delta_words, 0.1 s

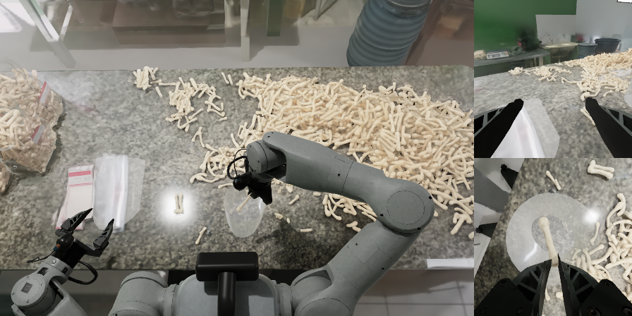R 23 982 349, -16 98 -7, -41 0 91, 13. L -437 969 278, 39 26 88, 91 3 -41, 82. Camera 1195, -2 90 44, 100 2 0

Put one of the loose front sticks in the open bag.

R left 1 down 12 near 1 tipaway 1 ccw 1 tipright 3 close 2
